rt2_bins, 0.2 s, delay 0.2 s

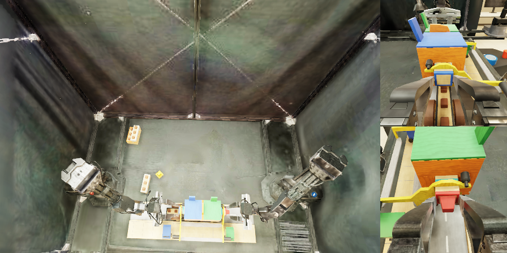R -121 -166 114, 1 87 -49, 100 -1 0, 30. L -120 72 114, -3 -98 -22, -100 3 0, 30. Camera -224 7 1240, 44 1 -90, 3 -100 0

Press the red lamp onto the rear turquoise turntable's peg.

0 128 128 127 127 128 128 255 129 128 128 128 127 129 24
